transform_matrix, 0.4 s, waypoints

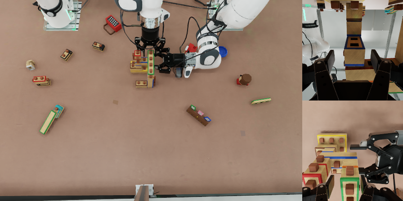R 356 31 187, 24 -1 -97, 3 100 0, 52. L 349 41 115, -1 -100 0, 100 -1 0, 66. Camera 885 16 1050, -32 2 -95, 1 100 2
right matrix: -0.970 0.034 0.239 0.356 0.032 0.999 -0.011 0.031 -0.239 -0.003 -0.971 0.187; gripper: 0.052
left matrix: -0.003 1.000 -0.009 0.349 0.002 -0.009 -1.000 0.041 -1.000 -0.003 -0.002 0.115; gripper: 0.066

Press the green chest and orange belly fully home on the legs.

right matrix: -0.978 0.017 0.209 0.354 0.017 1.000 -0.003 0.035 -0.209 0.001 -0.978 0.185; gripper: 0.051
left matrix: 0.005 1.000 -0.014 0.353 0.001 -0.014 -1.000 0.035 -1.000 0.005 -0.001 0.112; gripper: 0.065
